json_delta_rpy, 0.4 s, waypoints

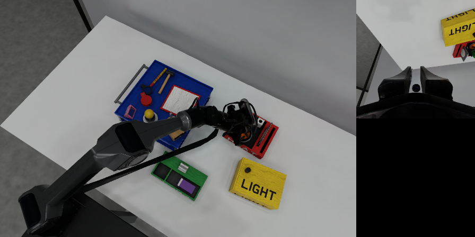R 262 -363 304, 54 -11 -83, 22 98 2, 15. L 543 -62 71, 45 -61 -65, 80 60 -1, 12. Camera 167 1 835, 34 20 -92, 52 -86 0

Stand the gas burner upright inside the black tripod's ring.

{"right": {"position": {"x": 0.0, "y": 0.0, "z": 0.1}, "rotation": {"roll": 0.0, "pitch": 0.1, "yaw": 0.1}, "grip": 0.14}, "left": {"position": {"x": 3.2, "y": 5.9, "z": -9.3}, "rotation": {"roll": -0.5, "pitch": 0.9, "yaw": 0.6}, "grip": 0.00}}
